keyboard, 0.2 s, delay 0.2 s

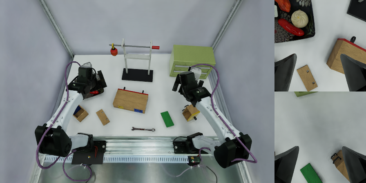R 273 754 470, 24 64 73, 94 3 -34, 90. L -257 770 506, 0 71 70, 96 -21 21, 90. Camera 951, -1 86 51, 100 1 0

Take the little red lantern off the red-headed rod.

L> d18 r22 w29 i6 e2 j3 x12
